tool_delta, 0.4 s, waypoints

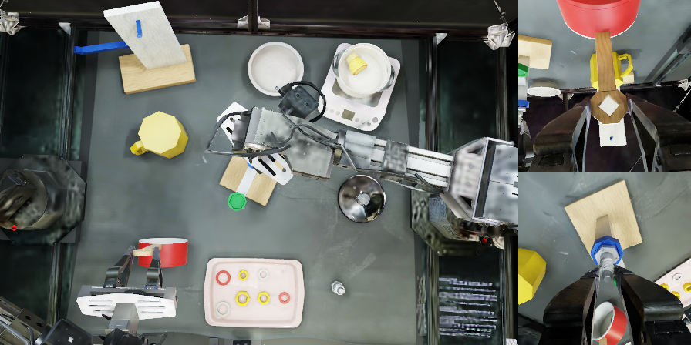R 1 674 90, 0 100 0, 70 0 -71, 14. L -201 670 -90, 0 76 65, -100 -2 2, 36. Camera 860, 1 100 9, 100 -1 0

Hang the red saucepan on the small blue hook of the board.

R498501499500500500486 L500500500500500500464
